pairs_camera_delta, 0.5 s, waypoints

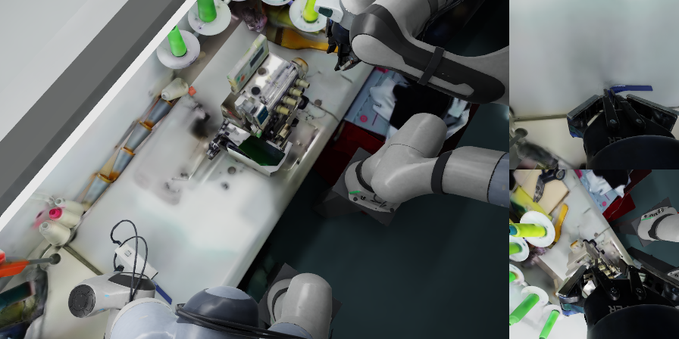R 216 -299 821, 0 21 98, 35 92 -19, 52. L -376 361 1006, 2 21 98, 78 61 -14, 9. Camera 1098, 0 -21 -98

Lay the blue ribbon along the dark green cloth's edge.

R: position x=+0 y=+0 z=+0 rotation rx=+0.0 ry=+0.0 rz=+0.0 grip=-1 | L: position x=+62 y=-44 z=-130 rotation rx=-3.9 ry=+3.1 rz=+29.3 grip=-9
